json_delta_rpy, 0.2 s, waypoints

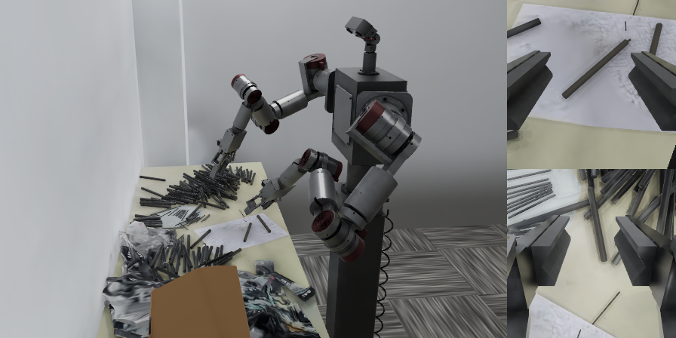R 457 -172 153, 37 -23 -90, -63 -77 -6, 35. L 339 104 121, 37 -61 -71, -86 -52 0, 58. Camera 516 1714 856, -10 -93 -34, -99 11 0

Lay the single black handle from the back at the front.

{"right": {"position": {"x": 38.1, "y": -20.9, "z": -15.5}, "rotation": {"roll": -1.1, "pitch": -1.4, "yaw": 2.1}, "grip": 0.44}, "left": {"position": {"x": -0.3, "y": -0.1, "z": -0.2}, "rotation": {"roll": -0.1, "pitch": 0.0, "yaw": 0.0}, "grip": 0.72}}
